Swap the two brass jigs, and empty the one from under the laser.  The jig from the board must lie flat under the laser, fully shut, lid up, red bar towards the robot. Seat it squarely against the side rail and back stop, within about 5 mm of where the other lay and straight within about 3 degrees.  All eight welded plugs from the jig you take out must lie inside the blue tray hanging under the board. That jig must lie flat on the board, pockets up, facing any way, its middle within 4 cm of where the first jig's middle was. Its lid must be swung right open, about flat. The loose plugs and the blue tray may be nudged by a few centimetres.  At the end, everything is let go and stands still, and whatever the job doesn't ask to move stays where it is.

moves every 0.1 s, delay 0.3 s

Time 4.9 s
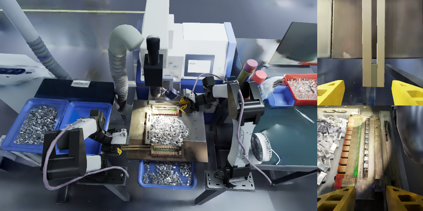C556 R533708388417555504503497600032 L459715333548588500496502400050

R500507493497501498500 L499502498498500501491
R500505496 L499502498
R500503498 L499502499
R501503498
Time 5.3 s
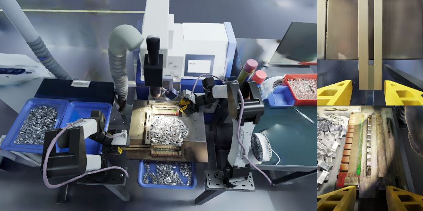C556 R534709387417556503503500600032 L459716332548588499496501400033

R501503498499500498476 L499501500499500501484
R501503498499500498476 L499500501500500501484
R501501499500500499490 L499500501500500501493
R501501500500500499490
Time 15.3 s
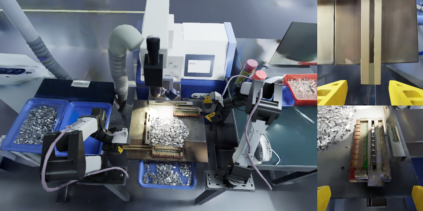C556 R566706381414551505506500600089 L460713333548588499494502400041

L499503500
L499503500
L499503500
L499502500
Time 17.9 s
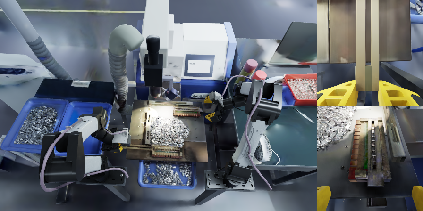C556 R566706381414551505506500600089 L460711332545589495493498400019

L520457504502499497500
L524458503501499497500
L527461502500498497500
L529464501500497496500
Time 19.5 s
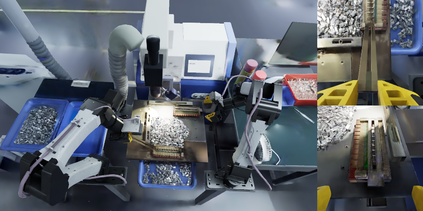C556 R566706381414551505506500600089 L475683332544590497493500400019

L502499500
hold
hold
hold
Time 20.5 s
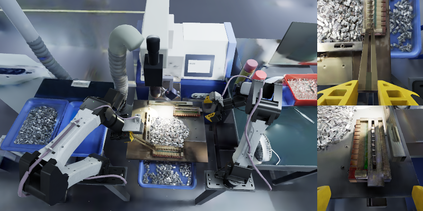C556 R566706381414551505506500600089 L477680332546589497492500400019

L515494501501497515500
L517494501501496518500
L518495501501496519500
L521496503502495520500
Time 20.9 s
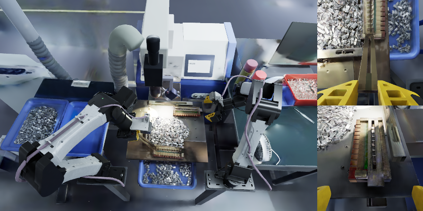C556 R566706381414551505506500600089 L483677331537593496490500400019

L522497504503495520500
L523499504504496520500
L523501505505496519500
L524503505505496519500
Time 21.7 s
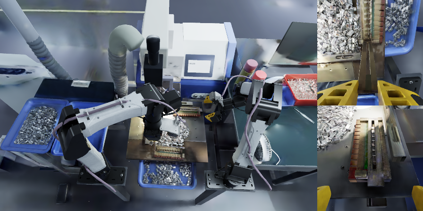C556 R566706381414551505506500600089 L501673329499600496491496401019

L538524506505498506500
L537531506505499505500
L535537506505499505500
L530544506504499506500
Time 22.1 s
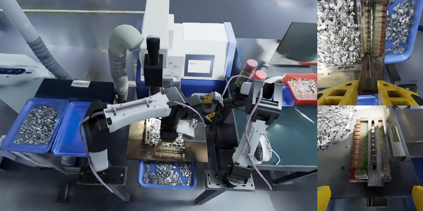C556 R566706381414551505506500600089 L515676328492600497492496400019

L527549506504499506500
L520555506504499506500
L515559506504500506500
L506561506504500507500
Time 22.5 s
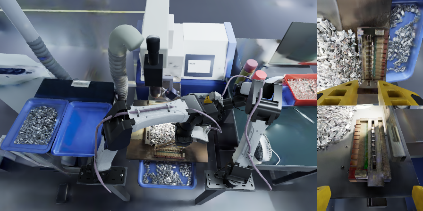C556 R566706381414551505506500600089 L529686328493600497493497400019

L499565504503501508500
L491550502503501509493
L486534502503501509493
L492520499503502508493
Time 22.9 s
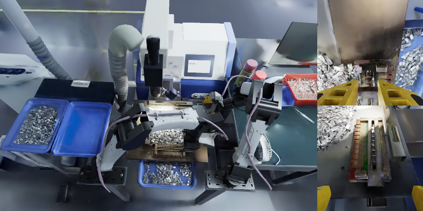C556 R566706381414551505506500600089 L539702328495600498494497400019

L499517496503502507490
L507516494503502507490
L514513492503501505504
L511510494503501504500
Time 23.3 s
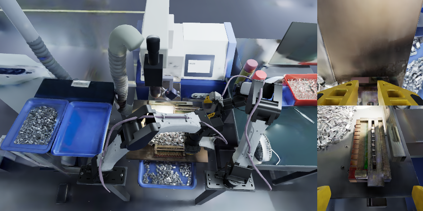C556 R566706381414551505506500600089 L540709328493600498494497400019

L504509498503501503500
L498509501503500503490
L495509502503500504490
L495509502503500504504
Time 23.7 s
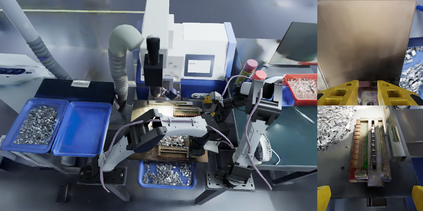C556 R566706381414551505506500600089 L544710325491600498493498400019

L495509502503500504500
L495509502503500504500
L495508502502500504500
L495506502502500503500
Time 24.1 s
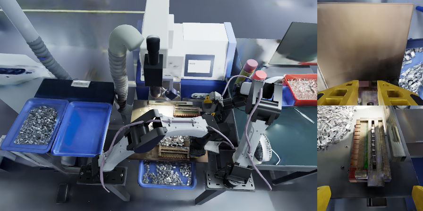C556 R566706381414551505506500600089 L544710325491600498493498400019

L497505502501500502490
L496505502
L496505501501501502504
L497505501
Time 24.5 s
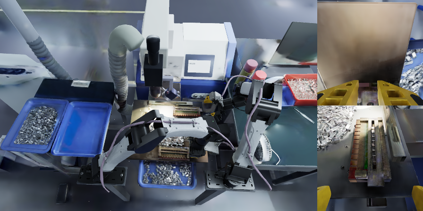C556 R566706381414551505506500600089 L544711325490600499494499400019

L496505501
L496505501501501502490
L496505501
L496505501501500502504
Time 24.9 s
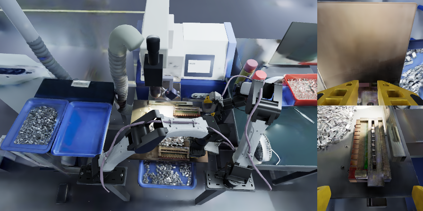C556 R566706381414551505506500600089 L544711325490600499494499400019

L496505501
L496505501
L496505501500500502490
L496505501
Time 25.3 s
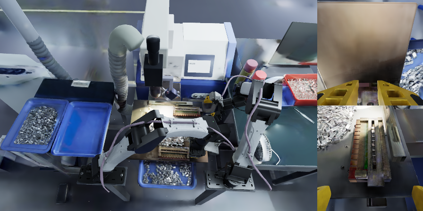C556 R566706381414551505506500600089 L544711325490600500493499400019

R487508499 L496503501500500502527
R473515499 L496502501500500502527
R465516495497499501500 L495481502500500495537
R467512494494501502500 L497453502499500486521
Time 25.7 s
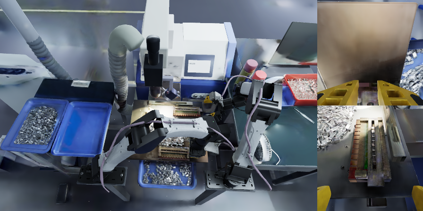C556 R566706382414551506506499600089 L544711325490599500493500400023

R477506497494502502500 L482443503498500481519
R484503497494503502500 L473437504498500475510
R491501498496503502500 L458441508497500473509
R496500497497502501500 L450448509496501473505
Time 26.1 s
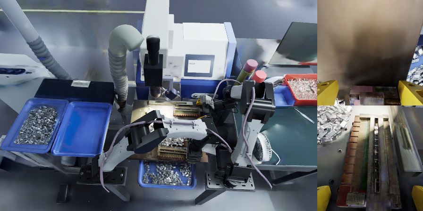C556 R556713382415552504503497600089 L541712325489599502493501400066

R499500497 L445456506496502474506
R500500498 L446460504496503474505
R500500498 L447461503496505473507
L449461503497506472505
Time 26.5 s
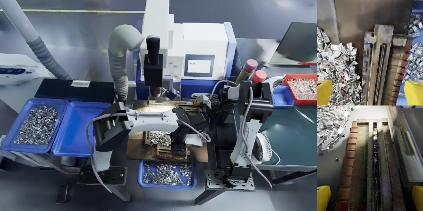C556 R553713382414550504505500600089 L524700330509600503497503400078

R500500498499500500460 L451462502498507471507
R500500499499500499460 L453463501499508470505
R500500499500500499478 L456466502500509469507
R500500499500500499484 L462468504502511468505
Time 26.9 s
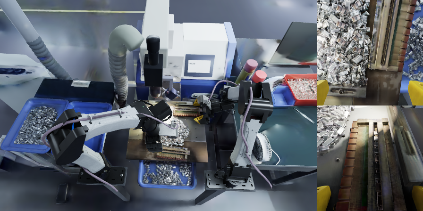C556 R553713382414550504505501600079 L502693334528596501502501400086

R500500499500500499484 L475472512504512466500
R500500499499500499484 L486475520507513465500
R501488499 L498480530508512463500
R501476500 L505481540510510463500
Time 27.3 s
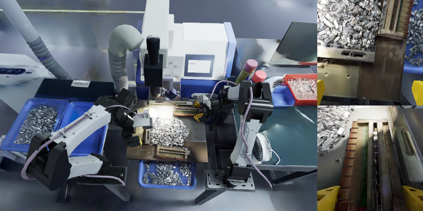C556 R553713382413550504505500600062 L482688339547588499507495400093

R501455499501500503490 L511475532513508470500
R501437503505500507490 L513469522516506477500
R489431498509501510490 L512467513516504484500
R477428495514501514490 L509470512513502487500
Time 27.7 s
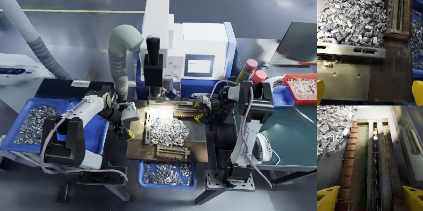C556 R553712379415552501505506600062 L476691348567574491502486401093

R463436483513502515490 L507472512512501489500
R452448469507501515490 L507473512511500490500
R445458466501501514490 L506477508509500491500
R443462466498502513490 L505483505506500493500
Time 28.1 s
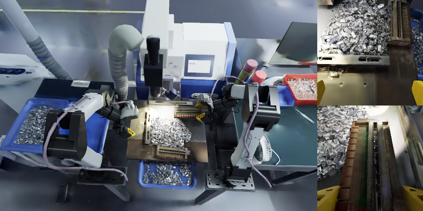C556 R552702373418557501504504600062 L478689349573568491496491400093

R441466469496502512490 L504489503503500495500
R441470468494502510490 L502495501
R440474468493501509490 L501498500
R441476469493501507490
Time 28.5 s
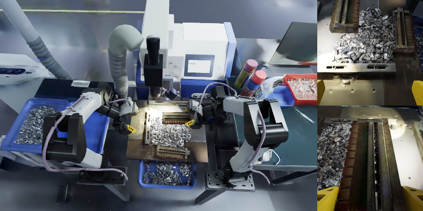C556 R535697362418556505503495600062 L479684352578563496496499400093

R461476482494501507490
R479475495496502507490
R491473505500501509490
R491470508503499510490
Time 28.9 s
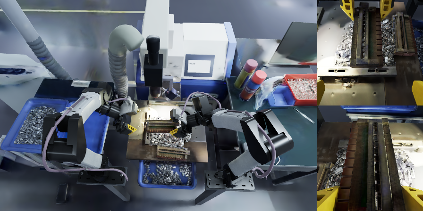C556 R517697350418557503503499600062 L480683352579561496496500400093

R490468506505497511490
R489468505505496511490
R490470504505495511490
R491477502503495509490
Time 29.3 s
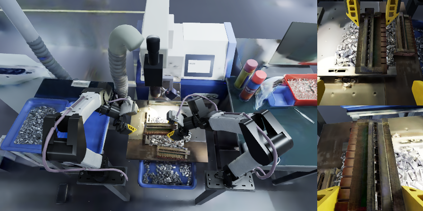C556 R516699349420560503508505600062 L480683352579561496496500400093

R493482503502496507490
R495486504502497505490
R496489504502498503490
R498495502
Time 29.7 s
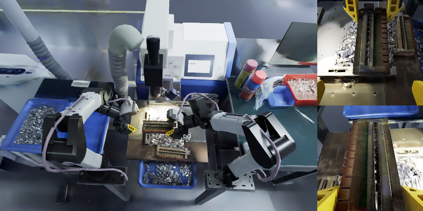C556 R514694349416555503506503600062 L480683352579561496496500400093

hold
hold
hold
hold
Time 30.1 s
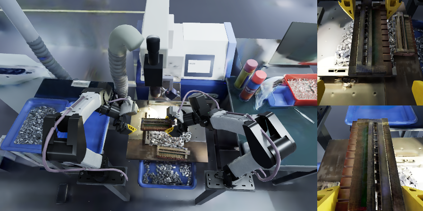C556 R513691350414551502504502600062 L480683352579561496496499400093

L511510499
L524519497
L528524489496499501500
L524526483490498501500
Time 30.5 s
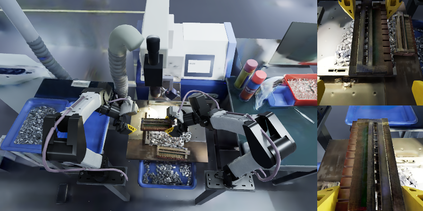C556 R513691350414551502503501600062 L480683353579561498496501400093

L516521486490497502500
L512519488490497502500
L506515489492498502500
L502513489492498502500
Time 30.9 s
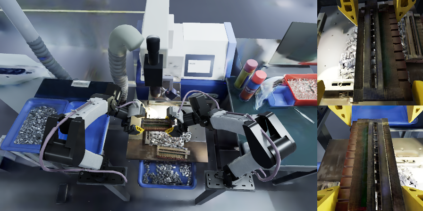C556 R513691350414551502503501600062 L488687354579561501495507400093

L500512490494499501500
L500511490495500501500
L500511490496501501500
L500510490496501501500
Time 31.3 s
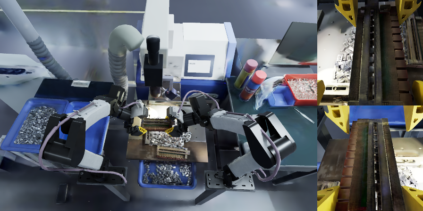C556 R513691350414551502503501600062 L490689354579561501498504400093

L501508492497501501460
L501505496498501501460
L500503498499500500474
L500502500499500500485
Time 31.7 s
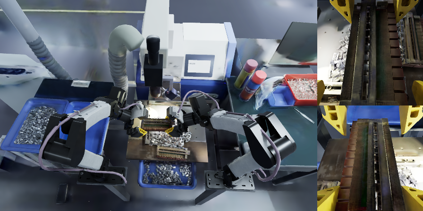C556 R513691350414552502504501600062 L490691352579562499498501400083

L500502500499500500485
L500502500499500500485
R499499499500500501524
R499499499500500501524
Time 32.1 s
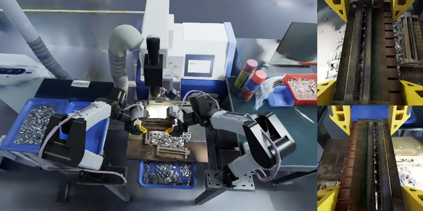C556 R513691350415552503504501600062 L491691351579562498497500400062

R501502499499500500516
R505516497496502495500 L506486501502502494490
R506520498496503494500 L509481501502502491490
R506519499496503494500 L509481501502502491490
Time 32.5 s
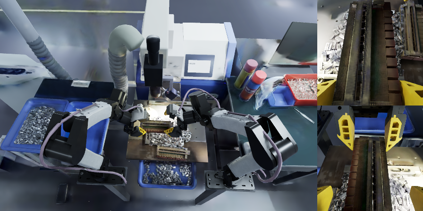C556 R511686351412547502501497600085 L488696351574567498499498400062

R524517498496503494500 L507475500502502492490
R542512498497503495500 L503468500502502493490
R552506495501502498500 L500464503503502494490
R548497490506498501500 L500463506506502494490
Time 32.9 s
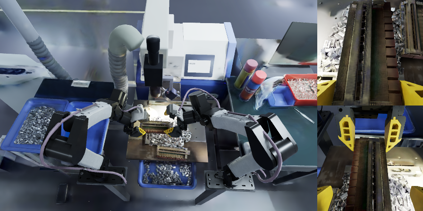C556 R512687350413548502502500600085 L488696350574567497499497400062

R538505472507496499500 L498465508507501494490
R531515458508496496500 L496466506507501495490
R528522448506498493500 L498474506506501495490
R529526449505500490500 L501481507506502495490
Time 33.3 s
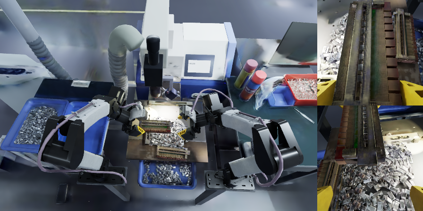C556 R529691348416555503509508599085 L488689348575566495498494400062

R530530451504502489495 L502486506505502496490
R530532451504503488495 L502488505504501496490
R521523469503502491500 L502488506504501496490
R511513489504501495500 L502489506504501496490
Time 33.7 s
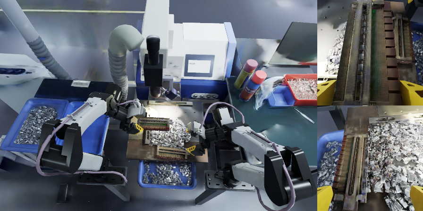C556 R538697331421561504508505600084 L487684349576565496498496400062

R505507499502500497500 L502490505503501497490
R503507498 L501493502
R503506497 L501497501
R502506497
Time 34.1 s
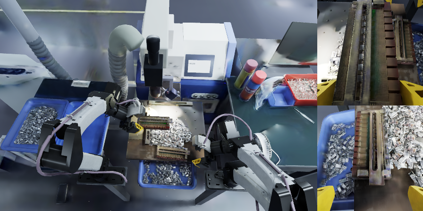C556 R544702322425566508511500599080 L487682350577564497497498400062

R502504498
R501502499
hold
hold
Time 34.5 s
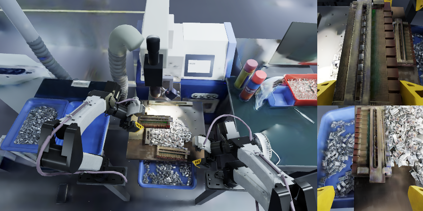C556 R544703321426567508510500599080 L487681350578563497496499400062

hold
R493515500
R486530500
R477532496495502499500
R473528492490504498500
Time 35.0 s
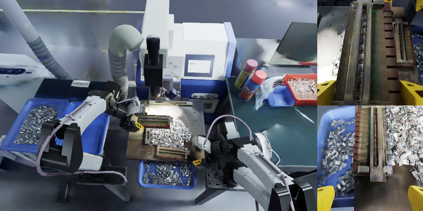C556 R544704322426567509510498599080 L487681350578563497496499400062

R474516496490506498500
R479512497489508497500
R489508498490508497500
R497508498491507496500
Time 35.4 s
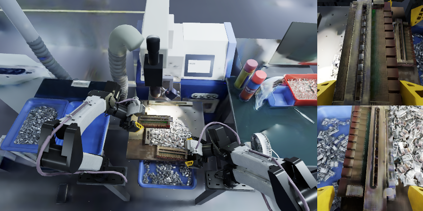C556 R535712323424565510505491599080 L487681350578563497496499400062

R502507498493506496500
R502507498494505496500
R502507498495504496500
R502507497495503496500
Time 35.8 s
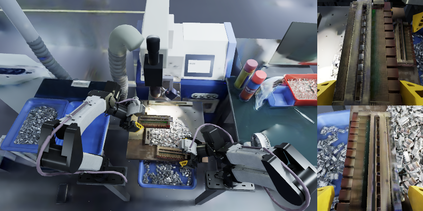C556 R531712323424564509508495600080 L487681350578563497496499400062

R502507497495503496465
R502507497495503496465
R503507496495503496484
R503506497495503496484
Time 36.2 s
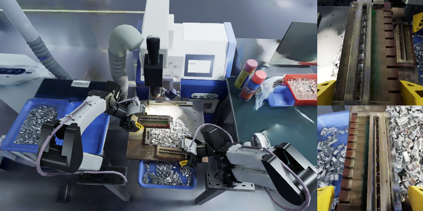C556 R530712323424564510509496599071 L487681350578563497496500400062

R503506497496503496484
R505494497496502497490
R508482497496502497490
R515463502
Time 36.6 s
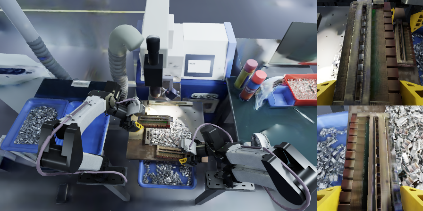C556 R530712324424564510510496599062 L487681350578563497496500400062

R517444513503501502490
R506447521510499506490
R491455524516495511490
R481460522517492514490
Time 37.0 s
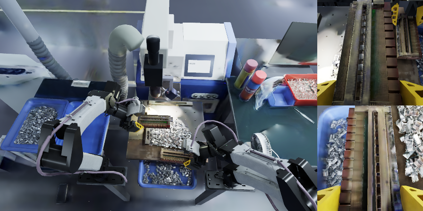C556 R537710318432573502515511598062 L487681350578563497496500400062

R480461518514492515490
R480462517513493515490
R480462517513493515490
R481465513510494514490
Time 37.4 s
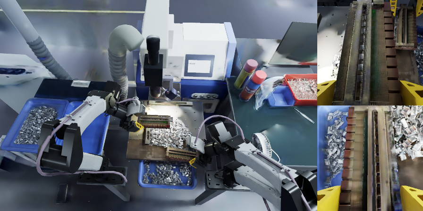C556 R542708319437577504518510598062 L487681350578563497496500400062

R485474506506494512490
R490485499501495508490
R494493496499497505490
R496495497499498504490
